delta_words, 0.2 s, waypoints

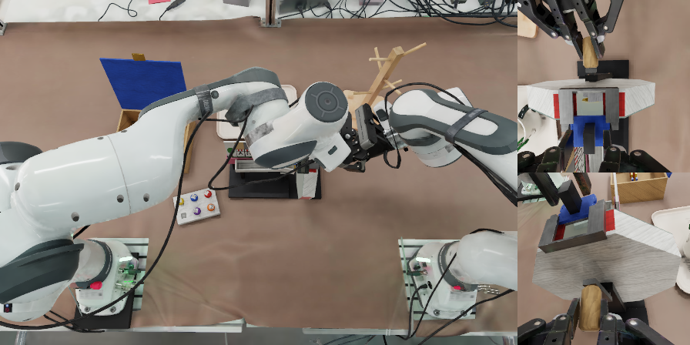R 209 841 325, -67 73 -12, 1 17 98, 23. L 97 762 313, 0 99 16, -2 16 -99, 33. Camera 1046, -1 95 32, 100 1 0

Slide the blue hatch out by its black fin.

R up 3 near 3 tipaway 0 close 23 L up 3 open 6
